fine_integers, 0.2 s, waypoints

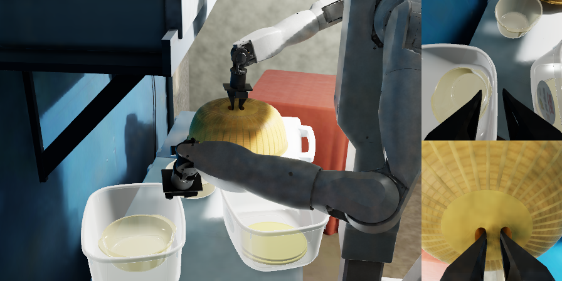R 474 -358 174, 4 1 -100, 96 26 4, 22. L 557 275 168, 27 -50 -83, -93 -37 -8, 39. Camera 266 1472 916, 15 -89 -43, -99 -16 0
47392,-35766,17407,18924,24790,534,2230,55727,27542,16780,22731,-15811,7631,3905

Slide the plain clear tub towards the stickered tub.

47420,-35752,17436,18922,24782,548,0,55535,27334,14625,22730,-15789,7478,0
